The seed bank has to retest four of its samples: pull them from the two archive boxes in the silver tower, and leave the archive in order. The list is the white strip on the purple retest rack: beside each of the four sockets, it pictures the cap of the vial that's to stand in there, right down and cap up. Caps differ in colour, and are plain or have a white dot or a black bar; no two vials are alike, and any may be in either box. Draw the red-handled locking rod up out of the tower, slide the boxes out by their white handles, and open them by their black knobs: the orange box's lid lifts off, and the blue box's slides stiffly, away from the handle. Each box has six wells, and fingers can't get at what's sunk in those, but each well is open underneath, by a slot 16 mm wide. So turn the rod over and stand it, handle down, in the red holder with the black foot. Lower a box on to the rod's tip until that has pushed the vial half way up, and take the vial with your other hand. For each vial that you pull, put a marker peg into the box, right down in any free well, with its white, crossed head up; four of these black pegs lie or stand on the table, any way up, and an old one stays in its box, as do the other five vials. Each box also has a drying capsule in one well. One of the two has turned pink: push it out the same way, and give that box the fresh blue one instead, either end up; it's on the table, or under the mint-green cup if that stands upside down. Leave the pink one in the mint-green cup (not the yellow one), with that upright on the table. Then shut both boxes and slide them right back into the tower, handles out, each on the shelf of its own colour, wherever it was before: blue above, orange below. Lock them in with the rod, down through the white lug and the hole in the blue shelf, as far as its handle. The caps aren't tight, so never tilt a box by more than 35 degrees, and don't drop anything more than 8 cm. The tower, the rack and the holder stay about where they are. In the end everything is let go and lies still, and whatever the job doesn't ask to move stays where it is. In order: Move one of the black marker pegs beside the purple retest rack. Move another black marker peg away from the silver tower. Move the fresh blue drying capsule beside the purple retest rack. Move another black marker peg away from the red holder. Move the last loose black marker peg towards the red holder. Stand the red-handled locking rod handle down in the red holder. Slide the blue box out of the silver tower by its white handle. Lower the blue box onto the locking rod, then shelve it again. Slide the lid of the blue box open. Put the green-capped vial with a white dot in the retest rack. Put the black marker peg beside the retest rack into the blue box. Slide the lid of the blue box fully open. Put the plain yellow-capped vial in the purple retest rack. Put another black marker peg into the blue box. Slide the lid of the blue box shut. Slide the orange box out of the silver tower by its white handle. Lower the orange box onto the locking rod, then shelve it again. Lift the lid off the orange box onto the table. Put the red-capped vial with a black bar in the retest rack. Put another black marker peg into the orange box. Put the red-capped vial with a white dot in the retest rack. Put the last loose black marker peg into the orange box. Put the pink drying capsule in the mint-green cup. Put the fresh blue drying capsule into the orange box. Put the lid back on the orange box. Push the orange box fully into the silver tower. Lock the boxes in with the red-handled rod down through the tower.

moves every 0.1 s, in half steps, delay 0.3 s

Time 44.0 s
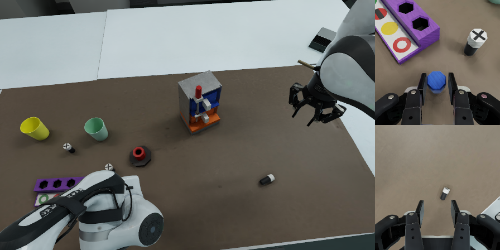C559 R582631330502600494572494431044e605561217 L427692292442571540557500582044e413563196

L506478497
L511462491
L520448484489502491500
L526436481482504484500
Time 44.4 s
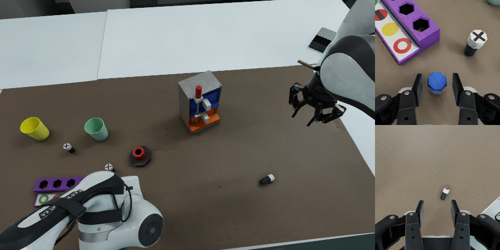C559 R582631330502600494572494431044e605561217 L427691292442570541557500582044e413563194

L530446481465510468500
L532462482453514454500
L534478482444518445500
L534492482438518441500
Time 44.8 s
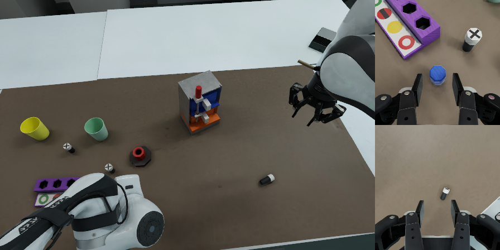C559 R582631330502600494572494431044e605561217 L431684289447577535558502581044e410564187

L538500480436518440500
L542500481436518440500
L542498481434518442500
L544500483432518444500
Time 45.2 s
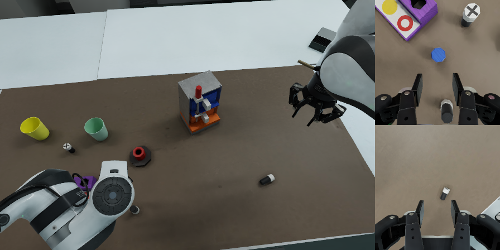C559 R582631330502600494572494431044e605561217 L436680285475596514567506574044e401564182

L546504487430518444500
L547508493428518444500
L547512497428518445500
L544512503428518445500
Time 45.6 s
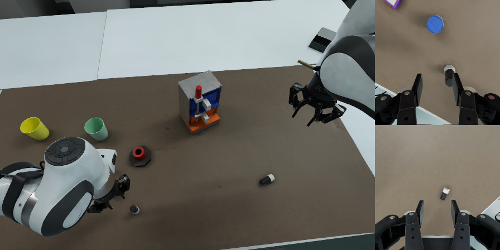C559 R582631330502600494572494431044e605561217 L442677278506599485576505565044e396563188

L542520507429518448500
L539526508431518448500
L526548517450512464500
L513568526466506480500
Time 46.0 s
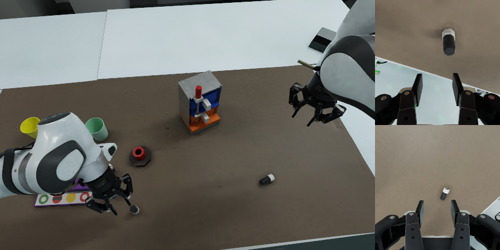C559 R582631330502600494572494431044e605561217 L448674273530582452584501555044e399562204

L503562527481500492500
L498540520486498496500
L496522520490496499500
L494514519492496499500
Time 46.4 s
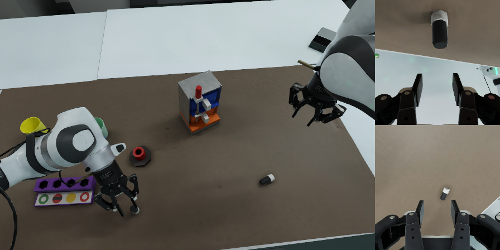C559 R582631330502600494572494431044e605561217 L452680273537567436587498549044e404564220

L494512517492496499500
L494514515492496499500
L494516513492496499500
L497518512494498499500
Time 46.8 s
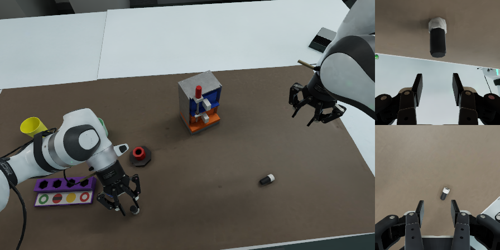C559 R582631330502600494572494431044e605561217 L452681274537567436587498549044e405565224

L499514508
L500508502
L502502500
L500496498
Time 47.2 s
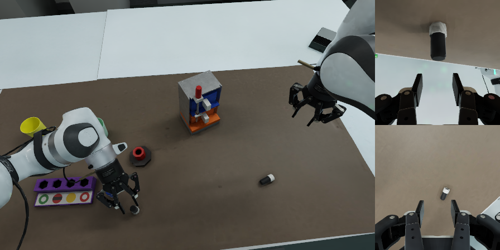C559 R582631330502600494572494431044e605561217 L451683275539565434586500551044e406566226

L500494496
L500494496
L500496496
L500496496
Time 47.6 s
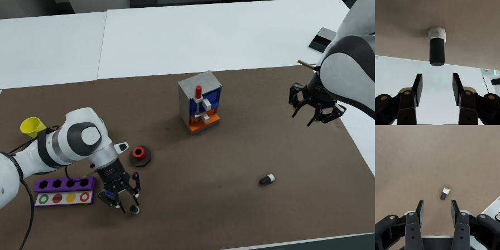C559 R582631330502600494572494431044e605561217 L451683276539564434586500550044e406567228

L500496496
L500496496
L500496496
L500496496
L501498494
L499500494
L499502494
L499502494
L500502496
hold
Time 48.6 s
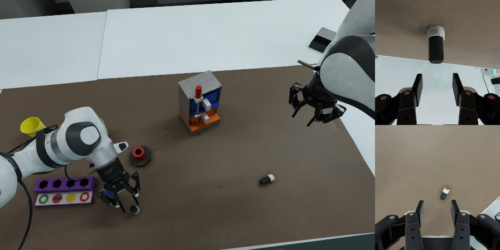C559 R582631330502600494572494431044e605561217 L451683276539564434586499550044e406567227

hold
hold
hold
L500518504
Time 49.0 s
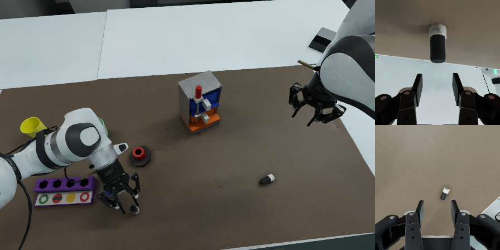C559 R582631330502600494572494431044e605561217 L451683275539564434587499550044e406567227

L500536504
L502550502
L502558502
L504550504
L505538507
L507526509
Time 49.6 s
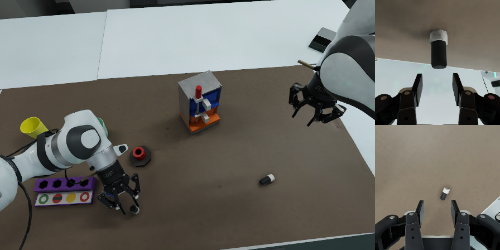C559 R582631330502600494572494431044e605561217 L451686275539566435586499551044e406567227

L507518509
L507516511
L505514511
L505510511
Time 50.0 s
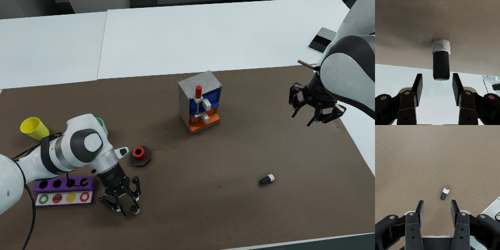C559 R582631330502600494572494431044e605561217 L451689274539565435586500551044e407567229

L503506510
L501502508498500500460
L500498504500500500460
L498494500500500500460
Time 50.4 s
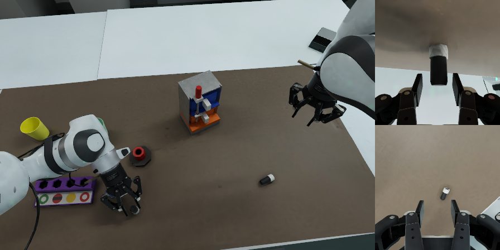C559 R582631330502600494572494431044e605561217 L452691275539565434586499550044e408568231

L498492496500500500474
L498492496498500500479
L499494494498500500479
L496494496500500500479
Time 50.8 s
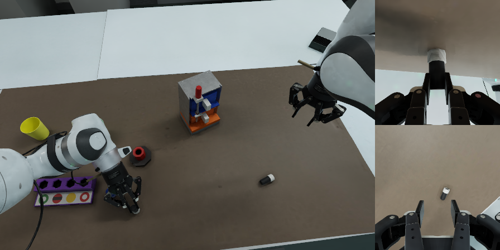C559 R582631330502600494572494431044e605561217 L452692276539565434586499550022e408569232

L496494498
L498496498
L498496498
L498496496
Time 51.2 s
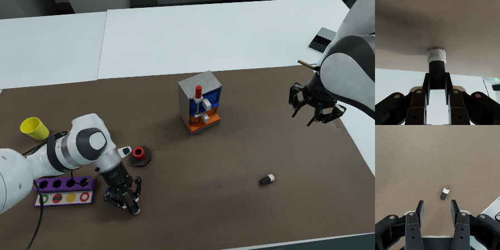C559 R582631330502600494572494431044e605561217 L452692276539564434586500550022e408569232

L498474496
L498454498
L491426505506500503490
L482408514509500505490
L462386534523502511490
L442370550532504516490
L421372572542506521490
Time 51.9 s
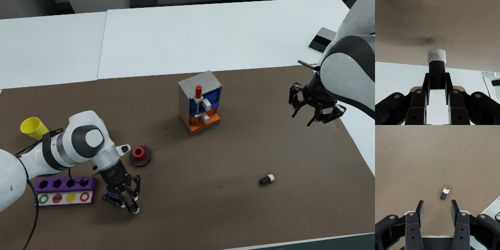C559 R582631330502600494572494431044e605561217 L452684277540564434587497550022e406567227

L408378586550506524490
L394414603553508526490
L386446616555508526490
L381476629558508525490
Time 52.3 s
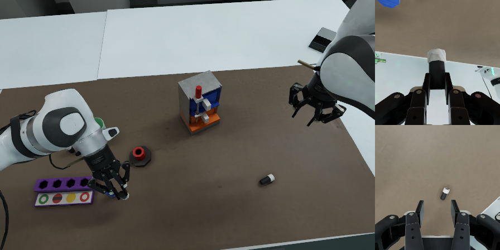C559 R582631330502600494572494431044e605561217 L443665286533578447589494546022e401564216

L380492635558510525490
L378500637558512525490
L376502635558512525490
L378504635560514523490
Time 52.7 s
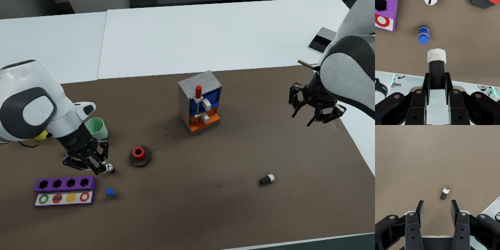C559 R582631330502600494572494431044e605561217 L426657304520594472591493541022e398562209

L376508631560514523490
L377518627558514523490
L379524625558514525490
L381540625558514525490
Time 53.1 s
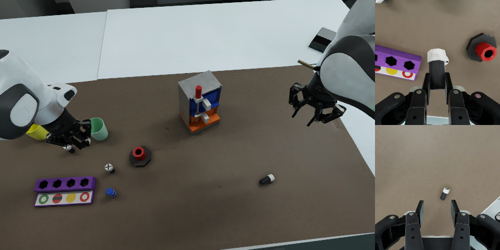C559 R582631330502600494572494431044e605561217 L408656326508600502593492535022e397562208

L385554626555516526490
L396590617551514526490
L405616610547514526490
L423646594540512523490
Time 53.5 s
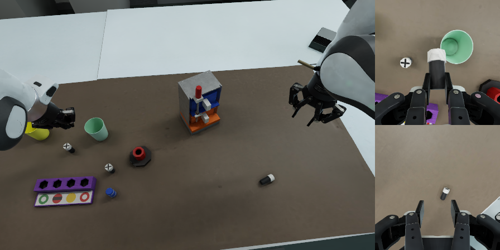C559 R582631330502600494572494431044e605561217 L390658345499595533596492527022e397563212

L436666581536512520490
L452658567528508517490
L463646556524506515490
L477614542515504510490
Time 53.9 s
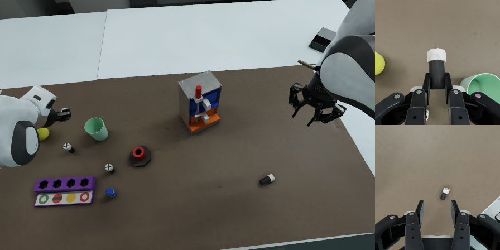C559 R582631330502600494572494431044e605561217 L376674358492584554598496521022e396567226

L488586533509504505490
L495552528506504503490
L503532525504504502490
L506520519504504502490
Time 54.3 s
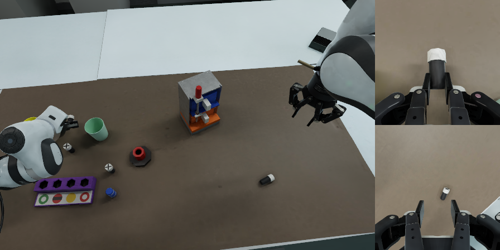C559 R582631330502600494572494431044e605561217 L371694363488578562598499520022e393574243

L506516517504506504490
L506514515504506504490
L504514515502504504490
L505514513502504504490
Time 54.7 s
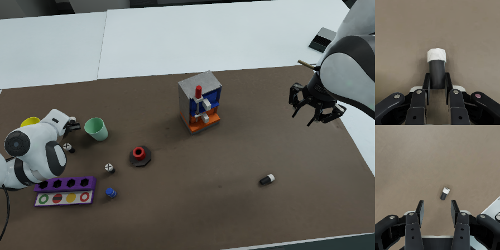C559 R582631330502600494572494431044e605561217 L371697364488577562598499520022e391577247

L505514513
L505514513
L503510510
L501506508
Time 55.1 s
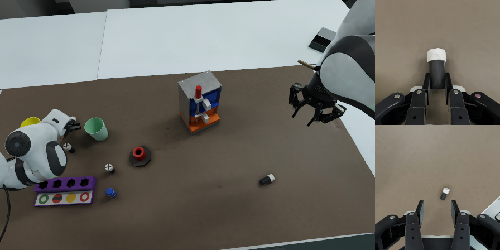C559 R582631330502600494572494431044e605561217 L371697364488577563598499519022e391578247

L498500504
L496496500
L496496498
L498496496
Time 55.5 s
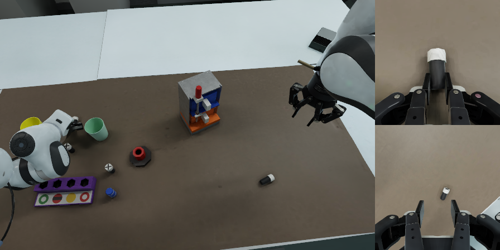C559 R582631330502600494572494431044e605561217 L372699366488577563598500518022e391579249

L500498496
L502496496
L502498496
L500498496
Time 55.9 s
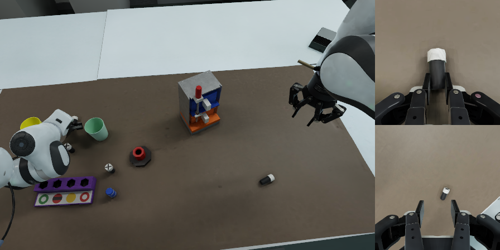C559 R582631330502600494572494431044e605561218 L371699366488576563598500518022e392579250

L500498496
L500498496
L500498496
L500498496
L500498496
L500498496
L500498496
L500498496
L500498496
L500498496
R497524490493506511500 L500500498
R495548477488510521500 L500504498
R487594456473520543500 L500504498
R477628441465526560500 L500504500
R475654435458532572500 L500504500500500500522
R475664433455536575500 L500502500500500500522
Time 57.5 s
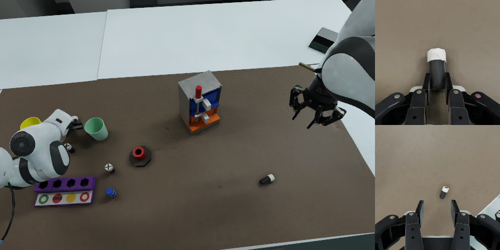C559 R582636327495599488570495428044e606561218 L372699366488576563598501518022e392579249

R473666435455538577500 L500502500500500500522
R471666436455538577500 L500502500500500500514
R472658444458536572500
R475652453460534568500
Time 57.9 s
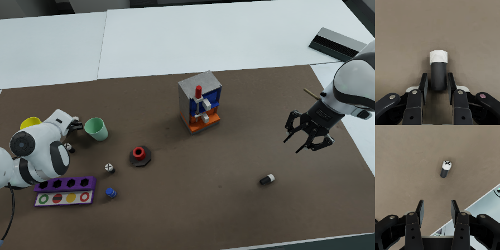C559 R579659315457585470558500419044e608561224 L372699366488576563598501518042e392579249

R481626474471524547500 L501482494
R487602494482516530500 L501464488
R487558511492508515500 L505440476496496498500
R486520519497506510500 L508424463493494495500
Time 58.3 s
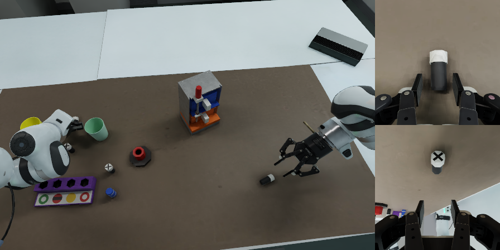C559 R577682304428559464544500410044e606563239 L372699366488576563598501518044e392578248

R487494525501506506500 L512414445481488488500
R487484527503506506500 L517422442478484483500
R485484524503506506500 L525410422467476474500
R486486521501506508500 L531398405458468465500
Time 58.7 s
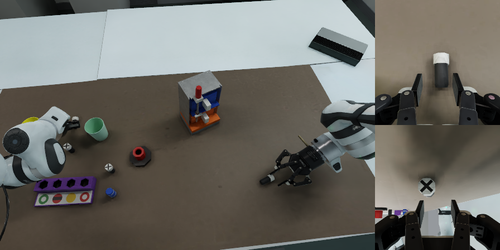C559 R577692303425555463543497410044e604566251 L371691363487579560598501519044e394574242

R488488515501504506500 L529386389448462460500
R493492509 L525370384444460459500
R498498504 L523358390444462459500
L522358398446462462500
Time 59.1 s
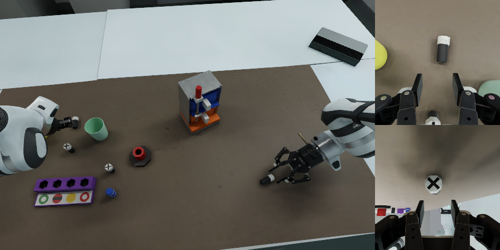C559 R575690305423554465541499409044e604566251 L373679350493592539593493535044e397566225

L523364404446462462500
L526370410444462461500
L532372417444460459500
L533374425446462460500
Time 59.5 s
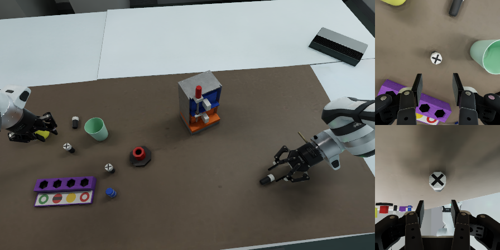C559 R575690306423553465541499409044e604566251 L375659329507599508581489557044e392563210

L532378433448462460500
L527402457459470467500
L522428480469478474500
L521462510482488484500
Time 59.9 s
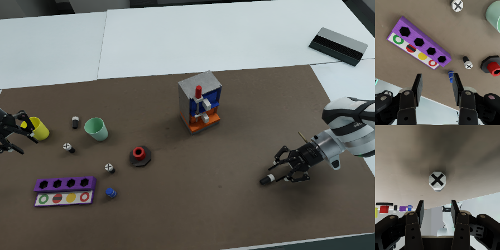C559 R575689306423553465541500409044e604566251 L378639309529594481565495576044e390563208

L521484529491494491500
L520496538497498494500
L520498538
L518498536
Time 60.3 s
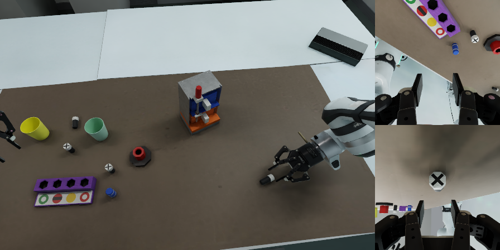C559 R575690306423553465541500409044e604566251 L379631302539588472557501582044e390563210

L516496536503500494500
L513496532
L508500521
L503500512
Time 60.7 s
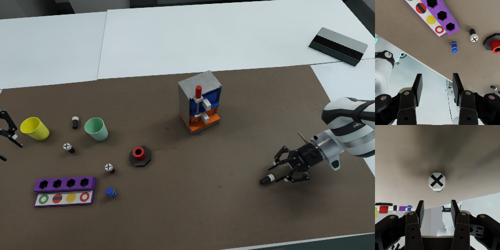C559 R575690305423553465541499409044e604567251 L380631304541587471557501582044e391563213

hold
hold
L501498494
L501498494
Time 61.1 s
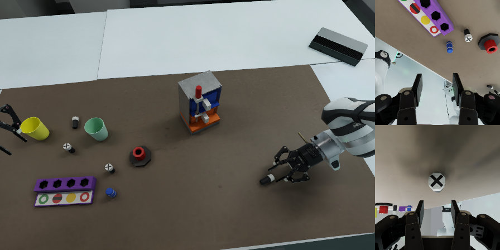C559 R575690305423553465541499409044e604567251 L381631307541586471556501583044e391564216

L503500494
L504500496
L504500496
L503500494
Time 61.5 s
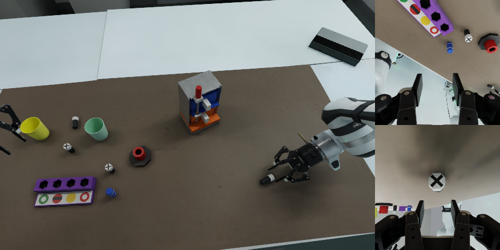C559 R575690305423553465541499409044e604567251 L381631307541586471557500582044e391564216

L503500494
L501500494
L501500494
L501500494
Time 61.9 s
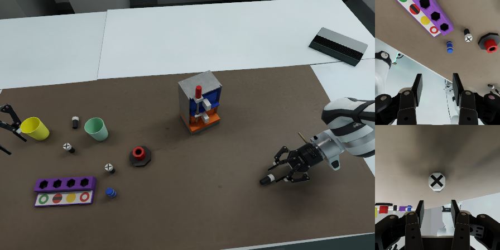C559 R575690305423553465541499409044e604567251 L381630307541586471557500582044e391564216

L503500494
L502500496
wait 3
L500502504
L498502504
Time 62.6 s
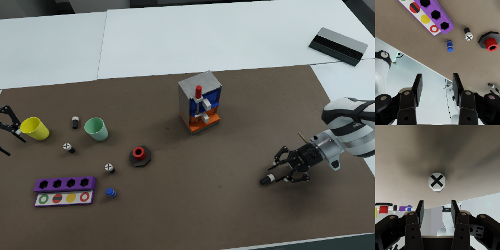C559 R575690305423553465541499409044e604567252 L381630306542586471557499582044e391564215

R500516502 L498502504
R502534502
R502552500
R502566500
R502554500
R502538500
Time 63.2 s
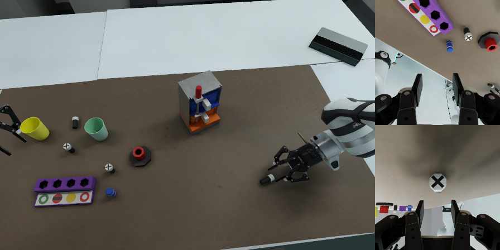C559 R575692306422553466541500409044e604567253 L381630307542586472557499582044e391564215

R502520502
R501510506
R501504508
R499504506
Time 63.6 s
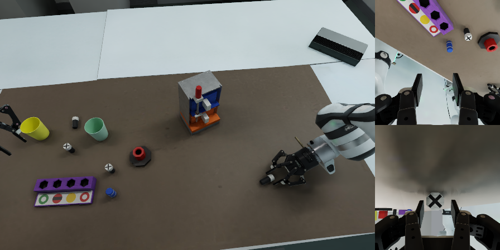C559 R575698305422552465541499409044e603569258 L381630307542586472557499582044e391564215

R500504504
R500504500
R502504500498498500460
R502504500498500500460
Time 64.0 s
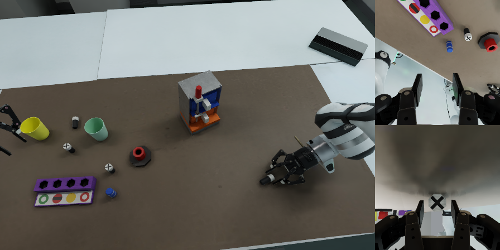C559 R575698306423553465541500409044e603570258 L381630307542586472557499582044e391564215

R502502500498500500460
R500500498498500500474
R500500498498500500476
R500500498498500500476
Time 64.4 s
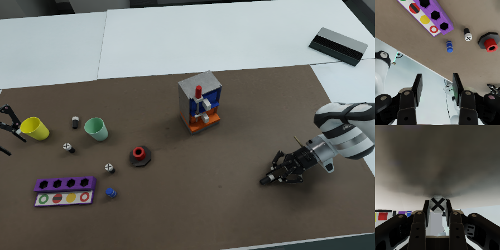C559 R575698306423553465541500409025e603570259 L381630307542586472557500582044e391564215

R500500498498500500476
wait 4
R500478498
R500456498
R480434496511492495490
R463414492521484490490
